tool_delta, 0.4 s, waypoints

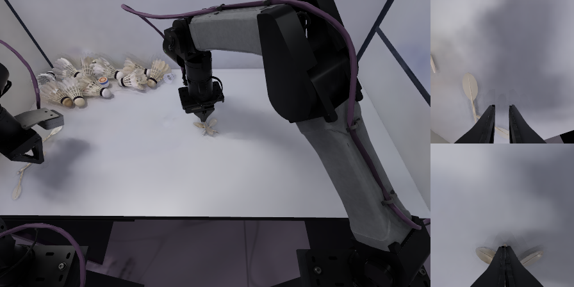R -38 478 418, 0 100 -1, 97 0 25, 0. L -418 454 279, 1 100 -3, 85 -3 -52, 13. Camera 495, -1 82 57, 100 1 0

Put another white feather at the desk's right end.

R498502491500499501500 L511505489503502498501
